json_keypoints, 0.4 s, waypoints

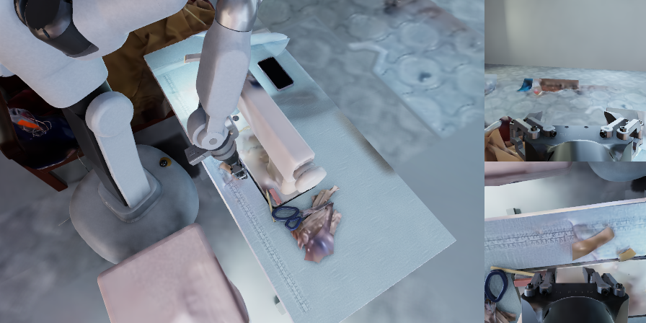R 156 -497 63, 24 -15 -96, 47 88 -2, 43. L 536 218 202, 95 -14 -29, -15 -99 -1, 102. Camera -165 -776 945, 35 31 -89, 65 -76 -1
{"right": {"points": [127.4, -478.9, 178.2, 141.6, -524.5, 63.7, 170.9, -468.8, 62.5]}, "left": {"points": [422.7, 234.7, 236.7, 527.5, 157.8, 201.6, 545.3, 278.3, 202.6]}}

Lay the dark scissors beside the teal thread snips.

{"right": {"points": [105.4, -638.0, 170.7, 141.0, -691.5, 64.5, 173.1, -636.7, 66.7]}}
